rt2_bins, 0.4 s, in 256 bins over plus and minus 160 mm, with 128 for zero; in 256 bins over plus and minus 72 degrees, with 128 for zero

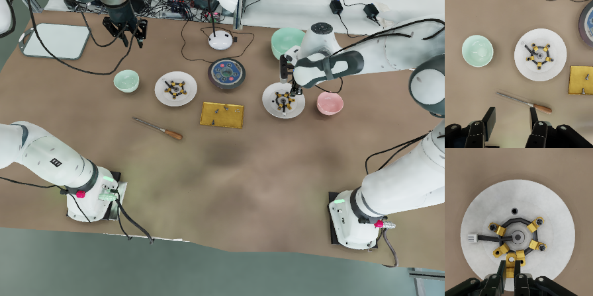R 477 -276 111, 0 0 -100, 100 5 0, 15. L 422 352 384, 0 0 -100, 2 -100 0, 46. Camera -230 -12 1044, 40 3 -92, 9 -100 1

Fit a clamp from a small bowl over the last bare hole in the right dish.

0 128 148 117 128 128 132 255 128 128 128 128 128 128 123
